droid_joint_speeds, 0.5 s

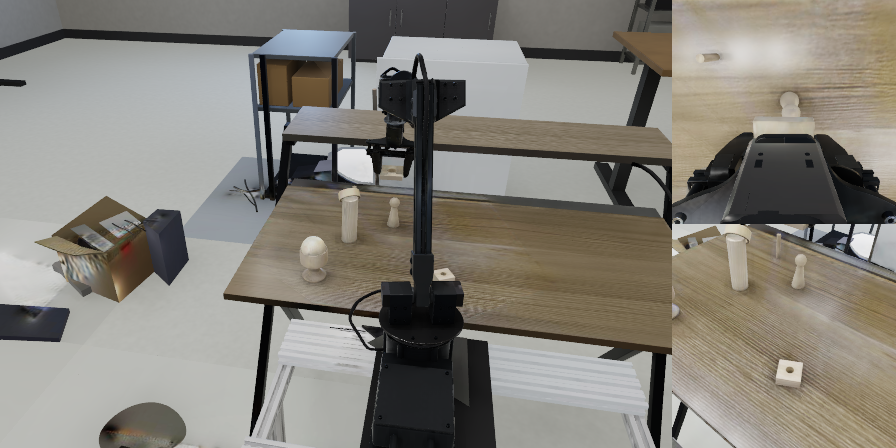R joints 9 19 -7 2 75 10, 376 67 125, 2 0 -100, -2 -100 0, 42. Camera -534 18 548, 84 15 -52, 17 -99 0

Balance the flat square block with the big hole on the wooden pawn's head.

[-0.01, 0.07, 0.05, -0.01, -0.13, -0.15, 0.41]
